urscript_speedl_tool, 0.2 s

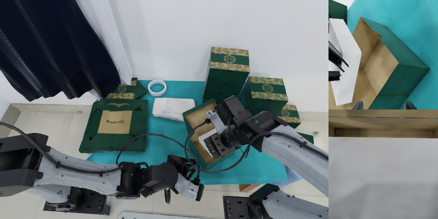R 165 627 269, -15 95 28, 88 0 48, 83. L 70 629 187, 77 49 41, -15 76 -63, 30. Camera 738, -3 84 55, 100 4 0

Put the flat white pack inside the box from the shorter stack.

speedl(in_tool([-0.011, 0.001, 0.077, 0.00, 0.00, 0.00]), a=5) # right
rq_move(52) # right
speedl(in_tool([0.000, 0.000, 0.000, 0.00, 0.00, 0.00]), a=5) # left
rq_move(177) # left
